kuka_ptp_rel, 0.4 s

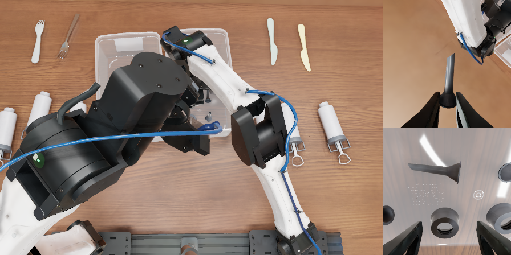R joints 33 144 127 -74 0 117, 407 3 30, -3 -2 -100, -100 -9 3, 60. L joints -49 80 114 -69 -21 109, 263 34 452, 77 -35 -53, -17 68 -71, 18. Camera 22 35 892, 32 -4 -95, -1 -100 4

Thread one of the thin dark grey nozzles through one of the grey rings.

R: PTP_REL {A1 -0.07, A2 1.08, A3 1.52, A4 -0.25, A5 -0.04, A6 -0.09}
R: GRIP(60.6)
L: GRIP(11.3)
